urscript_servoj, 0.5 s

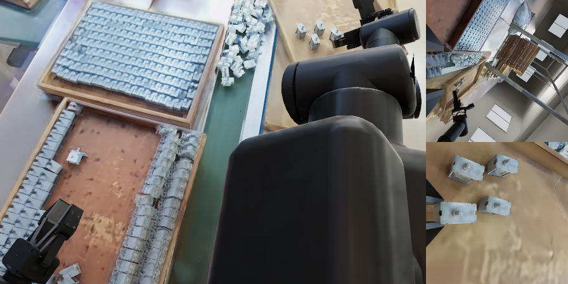R joints 27 -22 -91 -62 11 35 54, -136 -789 22, 35 -45 -82, -80 -60 -1, 20. L joints -89 38 -122 -88 105 -4 -55, 414 -27 261, -23 -97 -7, -80 15 58, 45. Camera 124 32 830, 9 -41 -91, -98 -22 0
servoj([0.4667, -0.3816, -1.5948, -1.0905, 0.1849, 0.6183, 0.9349]) # right
rq_move(206) # right
servoj([-1.5598, 0.6574, -2.1357, -1.5390, 1.8402, -0.0757, -0.9642]) # left
rq_move(148) # left

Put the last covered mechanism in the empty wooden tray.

servoj([0.4476, -0.4054, -1.5867, -0.9938, 0.1816, 0.5456, 0.9073]) # right
rq_move(255) # right
rq_move(145) # left
